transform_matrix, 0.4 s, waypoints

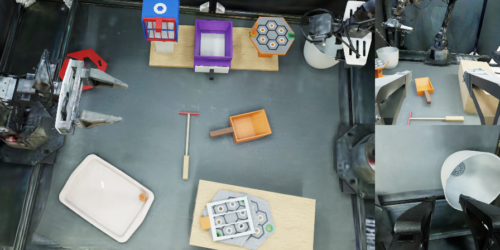R 249 -327 157, 15 2 -99, 99 1 15, 30. L 9 177 272, 2 -100 -3, -100 -2 6, 65. Camera -225 24 916, 29 2 -96, 10 -99 1
right matrix: -0.008 0.989 0.146 0.249 1.000 0.006 0.017 -0.327 0.016 0.146 -0.989 0.157; gripper: 0.030
left matrix: 0.065 -0.998 0.018 0.009 -0.032 -0.020 -0.999 0.177 0.997 0.064 -0.034 0.272; gripper: 0.065

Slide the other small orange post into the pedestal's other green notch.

right matrix: -0.012 0.992 0.129 0.250 1.000 0.012 -0.001 -0.331 -0.002 0.129 -0.992 0.150
left matrix: 0.065 -0.998 0.018 0.009 -0.032 -0.020 -0.999 0.177 0.997 0.065 -0.033 0.272
